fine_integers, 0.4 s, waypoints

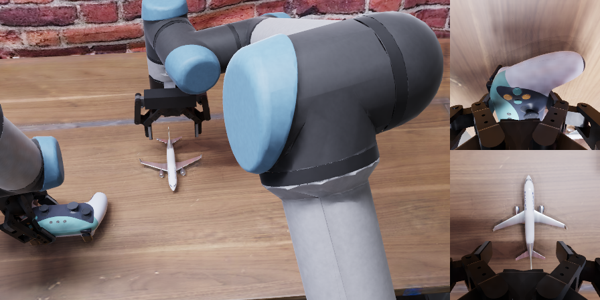R 638 102 75, -1 1 -100, 0 100 1, 85. L 460 332 43, 0 -50 -87, 100 1 0, 64. Camera -193 76 845, 71 -7 -70, -9 -100 0
63816,10238,7451,54,-31347,-151,8459,46003,33232,4337,19218,19364,-5180,6377

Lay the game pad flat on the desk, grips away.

64028,10944,6749,336,-31376,-33,8466,45999,33231,4335,19239,19359,-5174,2366
